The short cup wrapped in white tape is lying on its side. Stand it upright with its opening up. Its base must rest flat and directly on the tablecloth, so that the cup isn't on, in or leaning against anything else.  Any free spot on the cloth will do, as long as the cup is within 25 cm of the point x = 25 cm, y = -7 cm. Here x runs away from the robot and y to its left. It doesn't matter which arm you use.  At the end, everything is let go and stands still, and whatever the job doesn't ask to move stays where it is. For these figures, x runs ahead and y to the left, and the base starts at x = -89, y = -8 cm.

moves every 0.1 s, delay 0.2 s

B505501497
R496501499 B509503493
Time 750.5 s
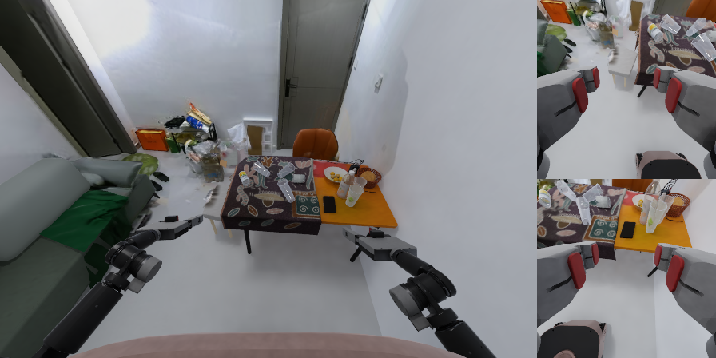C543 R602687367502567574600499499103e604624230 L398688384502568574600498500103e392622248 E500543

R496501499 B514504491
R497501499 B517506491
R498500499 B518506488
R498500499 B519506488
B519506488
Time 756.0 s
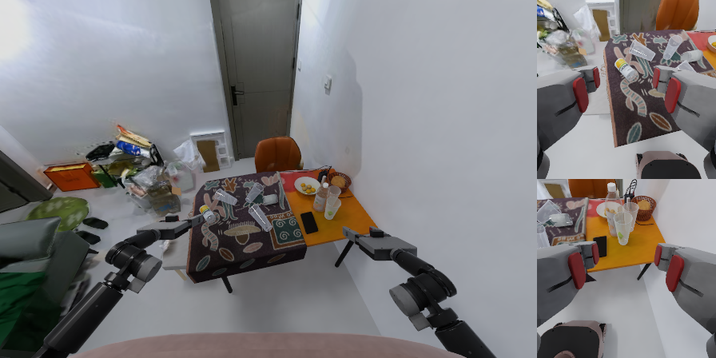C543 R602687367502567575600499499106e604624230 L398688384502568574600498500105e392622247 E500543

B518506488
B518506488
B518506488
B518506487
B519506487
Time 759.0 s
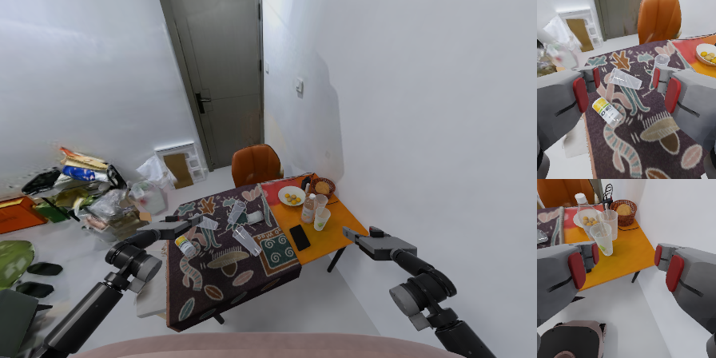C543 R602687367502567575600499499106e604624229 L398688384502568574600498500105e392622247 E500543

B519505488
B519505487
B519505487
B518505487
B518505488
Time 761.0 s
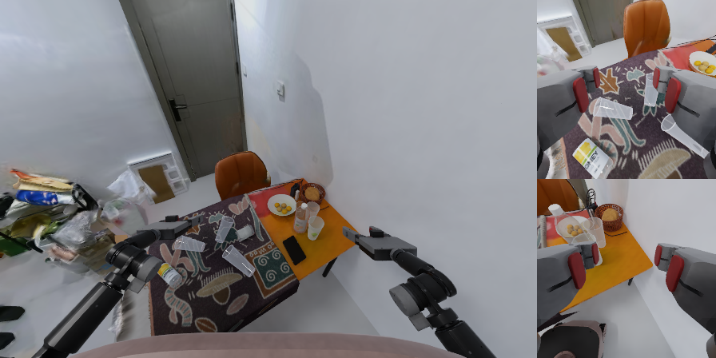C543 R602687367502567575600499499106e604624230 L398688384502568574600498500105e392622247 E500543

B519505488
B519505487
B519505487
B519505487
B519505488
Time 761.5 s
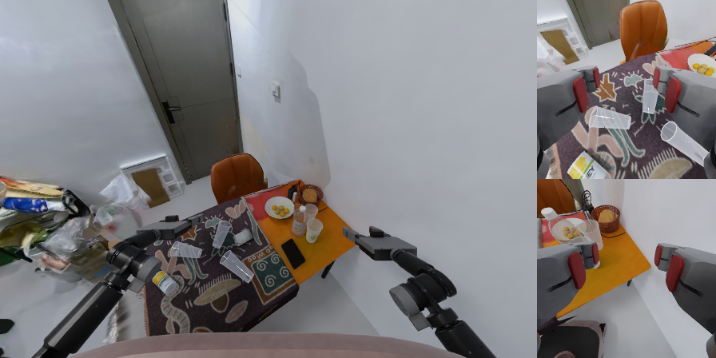C543 R602687367502567575600499499106e604624230 L398688384502568574600498500105e392622247 E500543

B518505488
B518505488
B518505488
B519505487
B519505488
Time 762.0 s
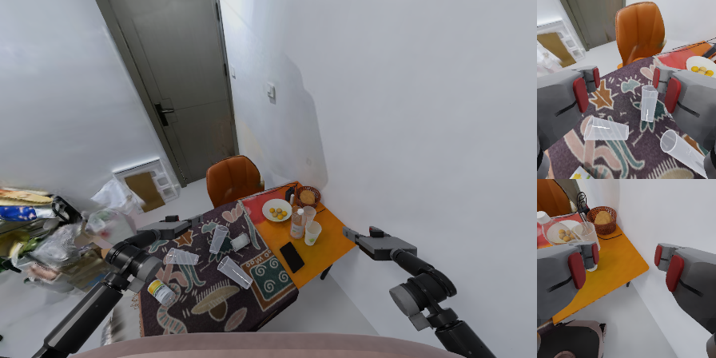C543 R602687367502567575600499499106e604624230 L398688384502568574600498500105e392622247 E500543

B519505488
B519505487
B519505488
B519505487
B519505488
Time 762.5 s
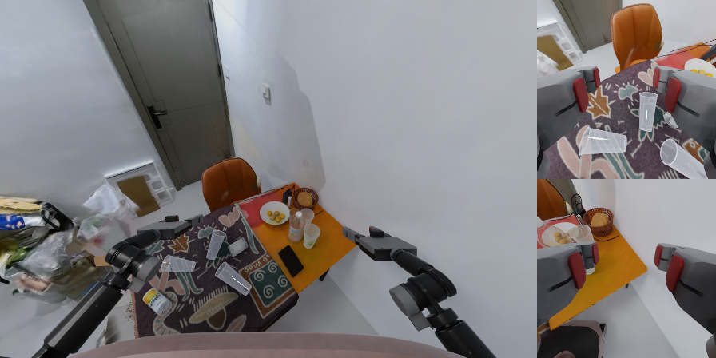C543 R602687367502567575600499499106e604624230 L398688384502568574600498500105e392622247 E500543

B518505487
B518505487
B518505487
B514504491
B509502494
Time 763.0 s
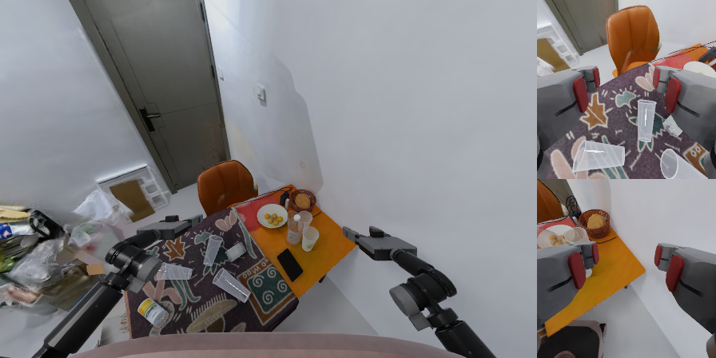C543 R602687367502567575600499499106e604624229 L398688384502568574600498500105e392622247 E500543

B505501497
hold
hold
hold
hold
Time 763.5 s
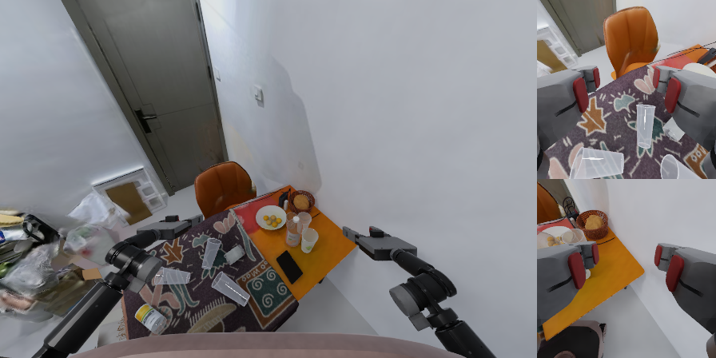C543 R602687367502567575600499499106e604624229 L398688384502568574600498500105e392622247 E500543

L502502499e500500500
L506506497499503501500e501500500
L512512494498507502500e502500501
L517518491497509503500e502500501
L522522488496512504500e502500501
L526525485496514504500e503500501
L530527482496515504500e504500500
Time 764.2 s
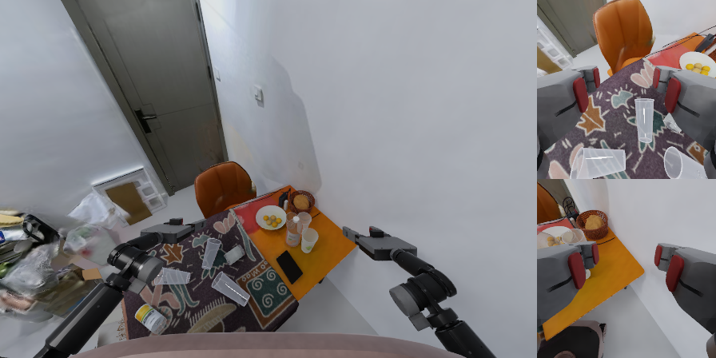C543 R602687367502567575600499499106e604624229 L405696380509571570599502485105e393622247 E500543

L532527480496517504500e504500500
L534526479497518504500e504500501
L535525479498518503500e504500500
L536524478499518503500e504500500
L534521478500517502500e504500500
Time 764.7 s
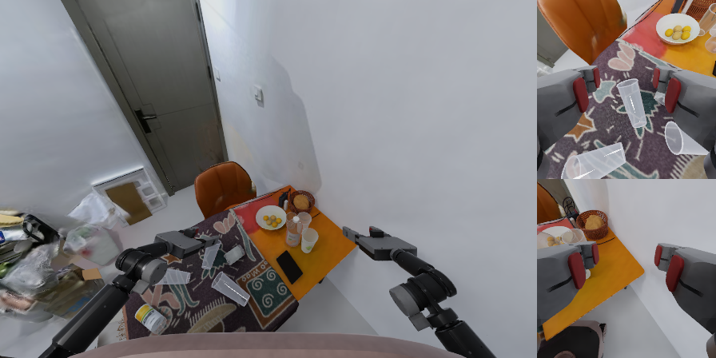C543 R602687367502567575600499499106e604624229 L423710369524576560588508454105e395622247 E500543

L533518478500516502500e504500500
L531515480500515502500e504500501
L528512482501514501500e504500501
L524510485502511500500e503500500
L518507488502509500500e502500499
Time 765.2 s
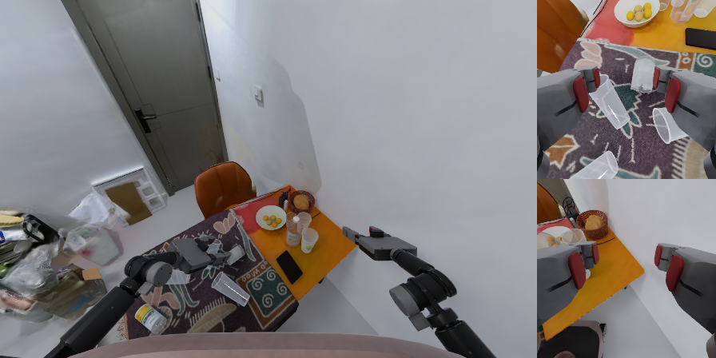C543 R602687367502567575600499499106e604624229 L438718359537577552572512432105e397622247 E500543

L513505491501507500500e502500501
L508503495500503500500e501500501
L503501499e500500500
hold
hold
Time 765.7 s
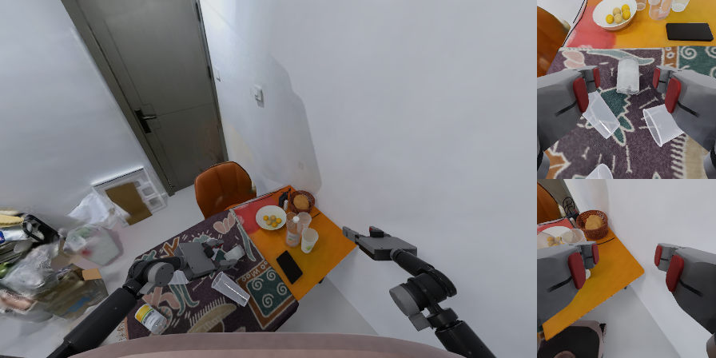C543 R602687367502567575600499499106e604624229 L446721355543576549563514423105e398622248 E500543

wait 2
L502506501
L504511503
L505512504
L505511504
L504511505
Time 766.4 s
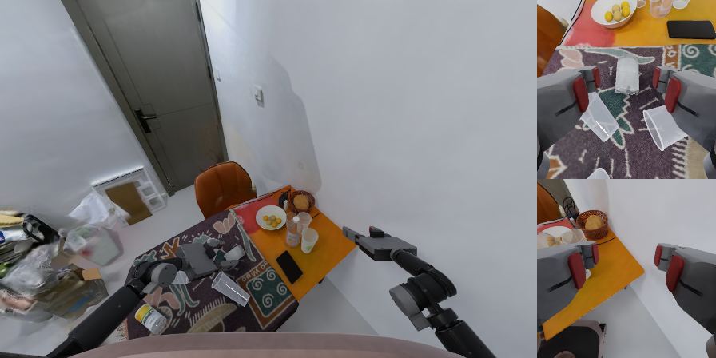C543 R602687367502567575600499499106e604624229 L447725355543576549563513424105e398622250 E500543

L504512505
L505512506
L504511505
L504511506
L504512505
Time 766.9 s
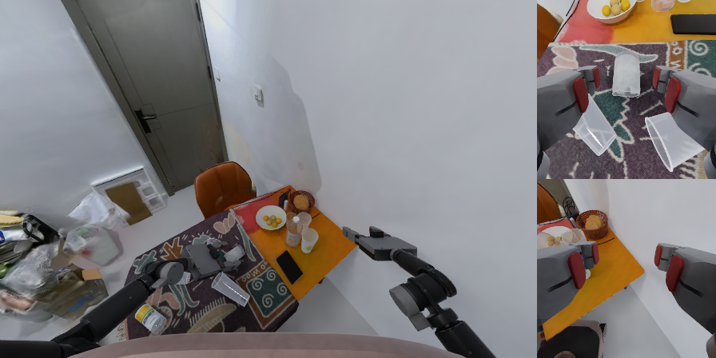C543 R602687367502567575600499499106e604624229 L449730358543576549563513424105e399620257 E500543

L504511506
L503511506
L503508506
L502507505
L502506504
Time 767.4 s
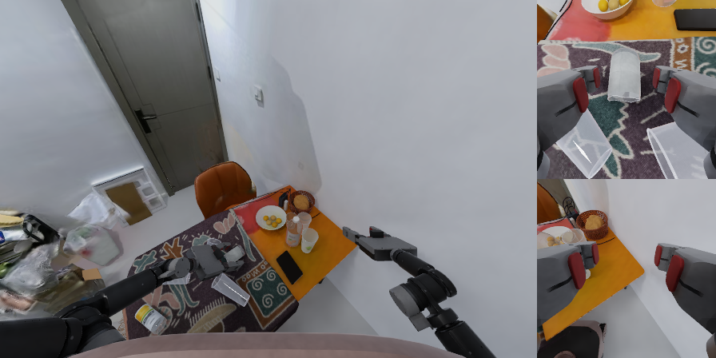C543 R602686367502567575600500498106e604624230 L451736360543576549563513423105e400614268 E500543

L501506502
L501502502501501500460
L500502501501501500460
L500501501500500500460
L500501500500500500460
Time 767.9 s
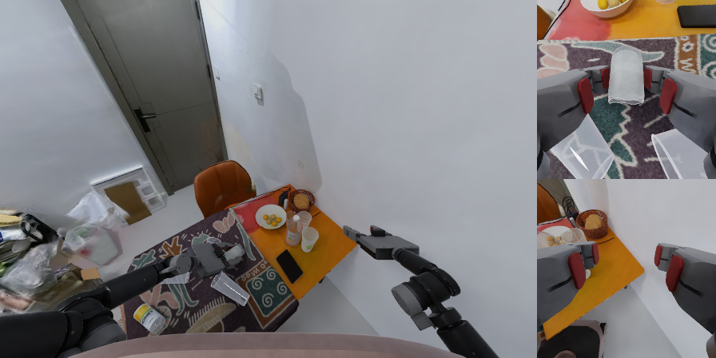C543 R602684366502567574600500498106e605624230 L452735362543575549563514423061e400612271 E500543

L500500500500500500460
L500501500500500500475
L500500501500500500476
L500500500500500500476
L500498500
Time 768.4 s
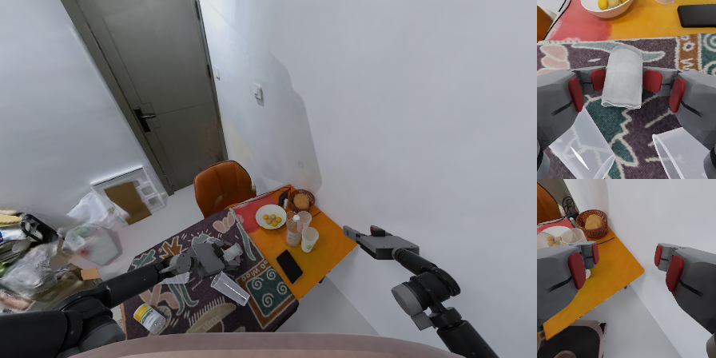C543 R602684366502567574600500498106e605624230 L452736361543576549562514423036e400613270 E500543

L500495500
L499492499
L499490499
L499489500501501502490
L499488500502503504490
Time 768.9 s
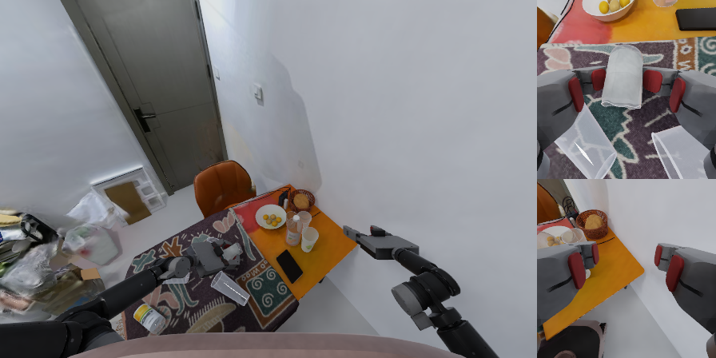C543 R602684366502567574600500498106e605624230 L452732362543576549562515423036e401616264 E500543

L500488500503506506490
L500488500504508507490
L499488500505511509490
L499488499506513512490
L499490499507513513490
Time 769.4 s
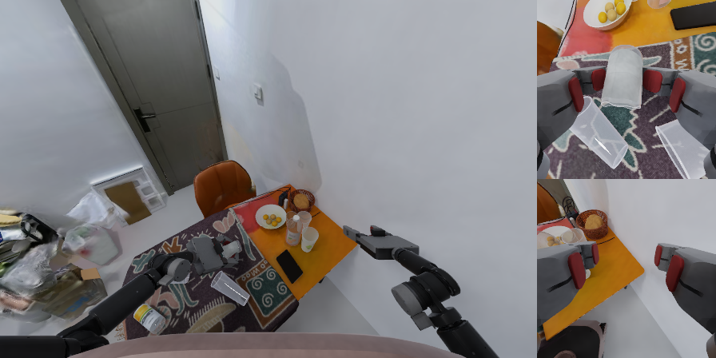C543 R602684366502567574600500498106e605624230 L452725362540578548550526417035e402619257 E500543

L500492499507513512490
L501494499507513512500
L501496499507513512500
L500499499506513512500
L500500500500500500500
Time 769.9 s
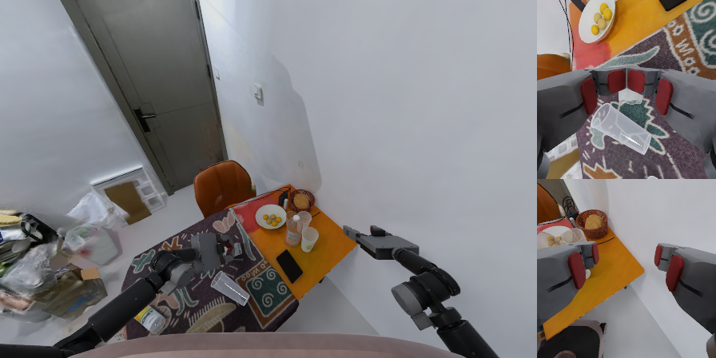C543 R602684366502567574600500498106e605624230 L452720362534580550520545413000e402621254 E500543

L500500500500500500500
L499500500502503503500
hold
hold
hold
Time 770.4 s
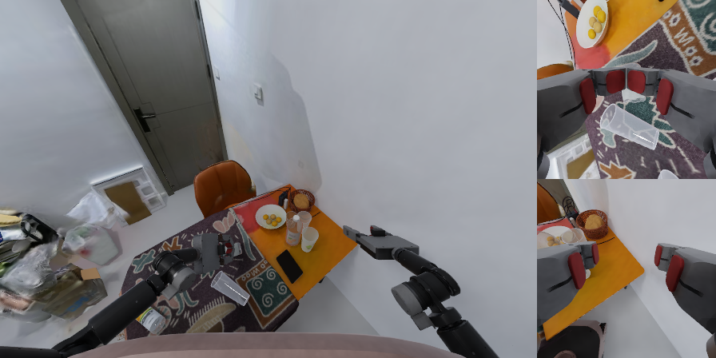C543 R602684366502567574600500498106e605624230 L452720361532580550513549414000e402621254 E500543

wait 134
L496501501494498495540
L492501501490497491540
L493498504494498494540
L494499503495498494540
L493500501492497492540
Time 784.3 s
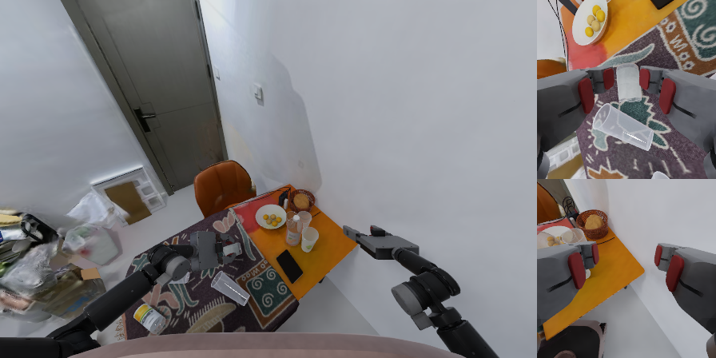C543 R602684366502567574600500498106e605624230 L450720362538581544520539410056e397618261 E500543

L491499503493497493533
L493499504494497494517
L494500502493497494505
L494499502494498494500
L495499503495498495500
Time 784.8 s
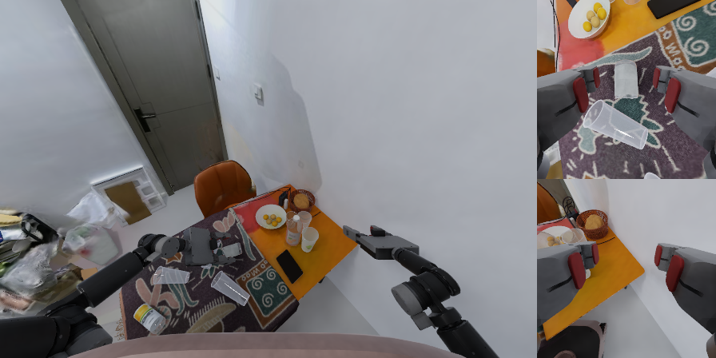C543 R602684366502567574600500498106e605624230 L447721361546581535528525407106e392613269 E500543

L495500503496498496500
L496499503498499497500
L497499502498499497500
L497500501498499498500
L497498503498498498500e499497508
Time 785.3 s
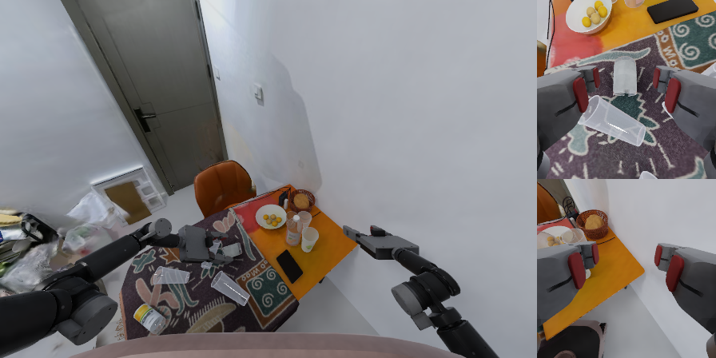C543 R602684366502567574600500498106e605624230 L444721361551580530531515406106e390605279 E500543

L498499502
L498502501499500499500
L498501500
L497501501e501492506
L497500500e502489506
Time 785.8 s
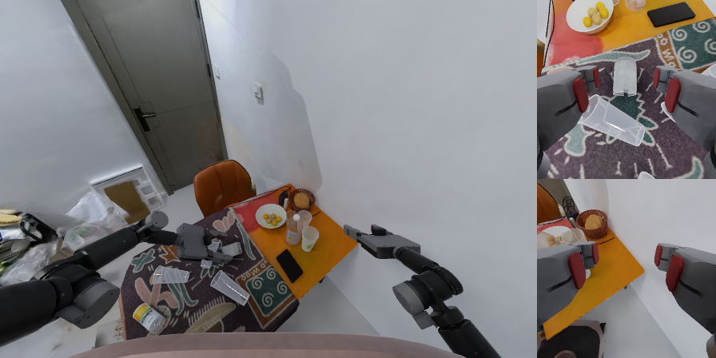C543 R602682366502567574600500498106e605623230 L443718361553580529533512406106e390599284 E500543

L497499502
L498499501
L498500500
L497500500
L498500500
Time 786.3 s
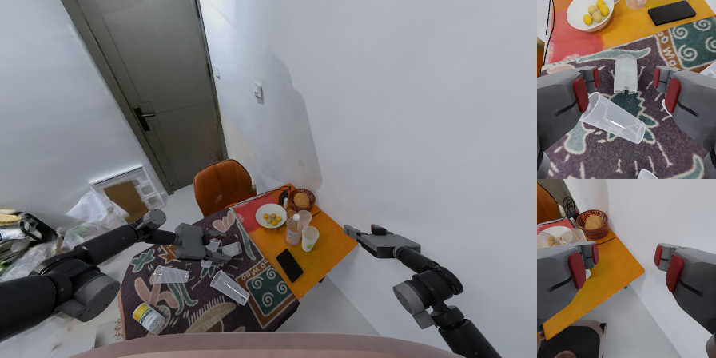C543 R602682366502567574600500498106e605624230 L442718361553580529533512406106e390598285 E500543

hold
hold
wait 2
L502504501
L504509503
L505513504
